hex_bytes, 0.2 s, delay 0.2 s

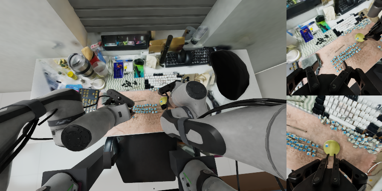R 188 673 87, 0 100 -1, 89 0 45, 19. L -80 592 73, 22 91 34, 86 -1 -52, 88. Camera 714, 4 98 21, 100 -4 0

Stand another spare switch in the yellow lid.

72488980F8017FE83FB18800800800800800800000
